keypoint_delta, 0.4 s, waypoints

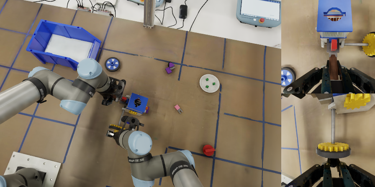R -121 912 78, -40 90 16, 86 43 -26, 19. L -131 867 261, 15 99 -4, -26 0 -97, 23. Camera 972, 0 95 31, 100 0 0

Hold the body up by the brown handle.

R508502525516508495485492505 L501500500504500522493500478
